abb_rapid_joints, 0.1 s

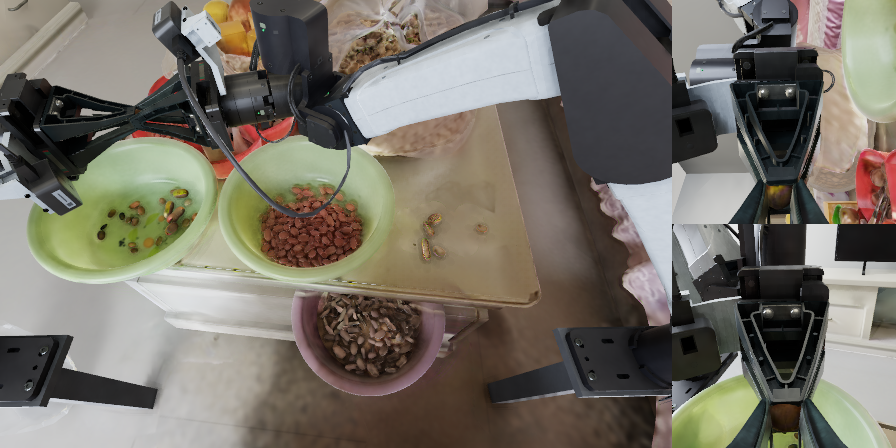R joints 58 139 101 37 -45 0, 238 188 183, -23 97 -1, 97 23 -2, 16. L joints -14 76 14 61 62 90, 233 210 183, 24 -97 -1, -1 1 -100, 13. Camera -68 -20 437, 53 -2 -85, -2 -100 1
T_ROB_R: MoveAbsJ [57.9,139.1,101.3,36.7,-45.5,0.2], vmax, fine, tool0;
T_ROB_R: g_MoveTo 15.7;
T_ROB_L: MoveAbsJ [-13.8,76.5,13.9,61.4,62.4,90.5], vmax, fine, tool0;
T_ROB_L: g_MoveTo 13.2;

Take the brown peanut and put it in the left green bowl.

T_ROB_R: g_MoveTo 15.9;
T_ROB_L: MoveAbsJ [-13.7,76.5,13.9,61.4,62.5,90.5], vmax, fine, tool0;
T_ROB_L: g_MoveTo 10.1;
